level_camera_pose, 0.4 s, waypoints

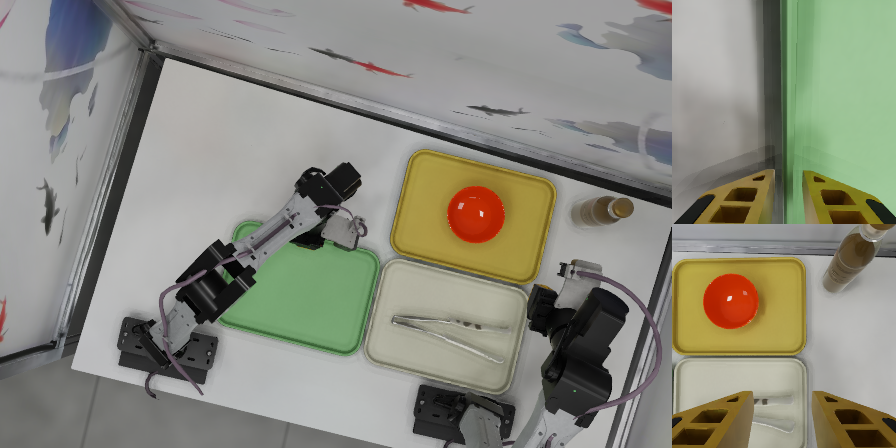R 349 1224 -64, 9 88 46, 97 2 -24, 31. L -67 1520 41, -8 95 -29, -23 -30 -93, 14. Camera 1543, -1 100 4, 100 1 0
R587806234509588546597502476031 L483880260492595471477470407014

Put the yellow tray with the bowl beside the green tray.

R587806234509588546597502477031 L484876261495596473476473407031
